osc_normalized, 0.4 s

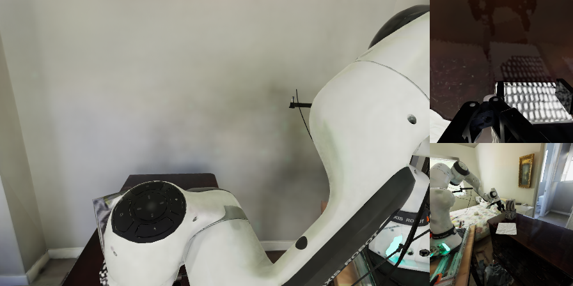R 522 446 77, 32 -23 -92, 74 67 8, 62. Camera 294 672 513, 34 -90 -27, -93 -36 4

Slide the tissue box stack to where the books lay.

[0.054, 0.036, 0.006, -0.042, -0.062, -0.128, -0.41]
